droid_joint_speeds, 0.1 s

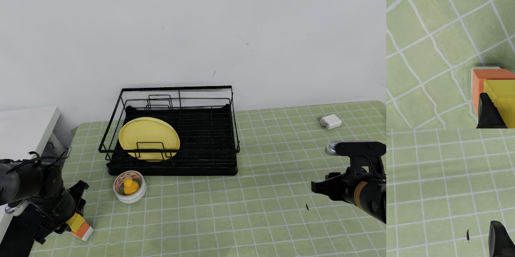R joints 27 75 -26 -72 25 93, 293 -253 173, 66 -9 -75, -9 -100 4, 21. L joints 7 98 -41 14 32 -72, 266 361 89, 7 13 -99, 90 -44 1, 31. Camera 25 38 651, 68 3 -73, -2 -100 -6

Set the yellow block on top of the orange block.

[0.00, 0.00, 0.00, 0.00, 0.00, 0.00, 0.79, 0.00, 0.00, 0.00, 0.00, 0.00, 0.00, 0.81]
